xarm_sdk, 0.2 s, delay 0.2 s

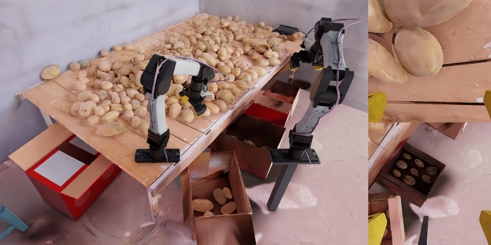R 269 -360 750, 44 -2 -90, -1 -100 2, 94. L 233 155 553, 16 14 -98, -78 -59 -21, 94. Camera -747 198 1325, 75 -1 -66, -1 -100 0
right.set_servo_cartesian([269.0, -359.8, 750.1, 178.8, -26.4, 0.0])
right.set_gripper_position(850)
left.set_servo_cartesian([232.9, 154.7, 552.6, -167.9, 1.0, -52.4])
left.set_gripper_position(843)

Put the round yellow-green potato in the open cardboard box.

right.set_servo_cartesian([268.9, -359.8, 750.0, 178.9, -26.3, 0.0])
left.set_servo_cartesian([255.6, 156.3, 552.4, -166.9, -1.3, -52.4])
left.set_gripper_position(846)
